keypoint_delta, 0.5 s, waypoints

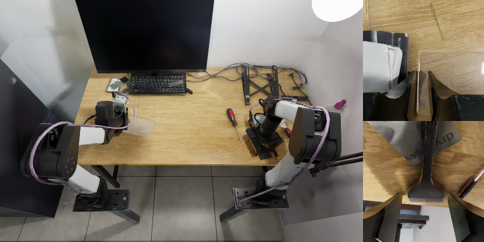R 378 816 354, 2 99 -12, 97 2 25, 69. L -250 803 501, 19 59 79, 97 -1 -23, 18. Camera 828, 1 85 53, 100 -2 0

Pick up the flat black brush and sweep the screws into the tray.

R500501502541501513460499492 L501500499482501504516500496
